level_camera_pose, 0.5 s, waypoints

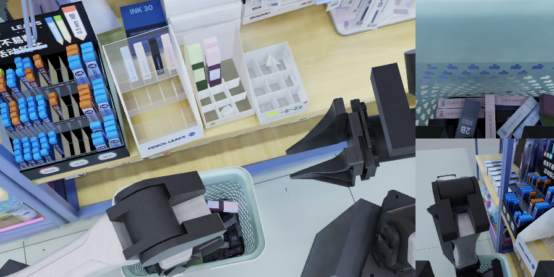R 117 579 193, -96 26 -9, -9 0 100, 31. L -84 1056 187, -16 78 61, 98 4 20, 20. Camera 775, 0 93 37, 100 0 0
R529645298404526491491500600031 L479764297484578561598504520020

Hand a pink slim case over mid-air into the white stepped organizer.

L481766300486576563598502520021
